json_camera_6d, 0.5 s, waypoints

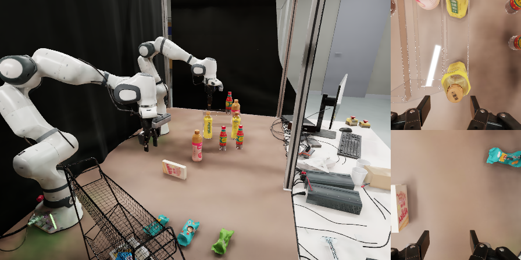R -217 83 1174, -1 92 38, -51 33 -79, 60. L 105 -180 1827, -1 91 41, -2 41 -91, 60. Camera 805, 0 -92 -39
{"right": {"position": [-0.217, 0.083, 1.174], "rotation": [0.860, 0.201, -0.469, -0.510, 0.328, -0.795], "gripper": 0.060}, "left": {"position": [0.105, -0.180, 1.827], "rotation": [1.000, 0.015, -0.010, -0.015, 0.407, -0.913], "gripper": 0.060}}

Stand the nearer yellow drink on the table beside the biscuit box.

{"right": {"position": [-0.217, 0.083, 1.174], "rotation": [0.860, 0.201, -0.469, -0.510, 0.329, -0.795], "gripper": 0.060}, "left": {"position": [0.100, -0.178, 1.825], "rotation": [1.000, -0.002, -0.008, -0.006, 0.387, -0.922], "gripper": 0.060}}
